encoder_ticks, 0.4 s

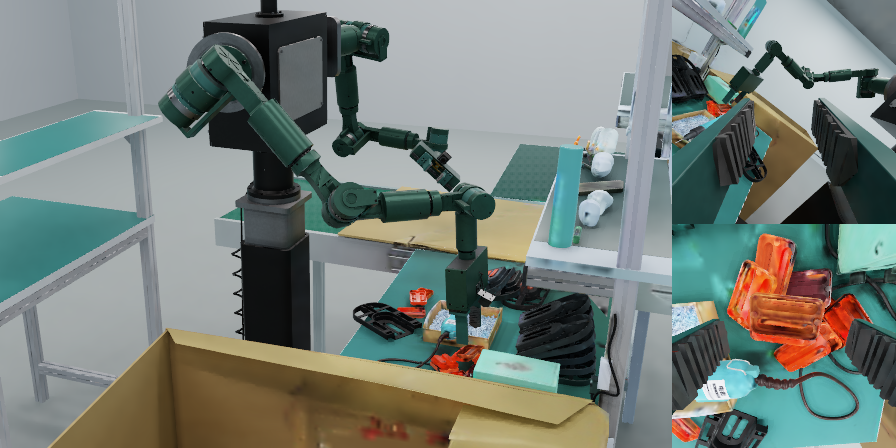R joints -46 80 56 -56 27 87 40, 538 -200 97, 8 -1 -100, -7 -100 0, 80. L joints 95 76 -97 -92 -114 68 54, 325 251 297, 24 -96 12, -76 -11 64, 39. Torso joints 84. Base. Camera 853 -1714 891, -36 87 -34, 93 38 0
1520,2955,2685,1412,2356,3035,2507,80,3131,2908,940,1002,751,2818,2665,39,84,0,0,2048

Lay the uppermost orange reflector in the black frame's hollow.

1518,2960,2686,1426,2352,3020,2503,80,3131,2908,940,1002,751,2818,2665,39,84,0,0,2048
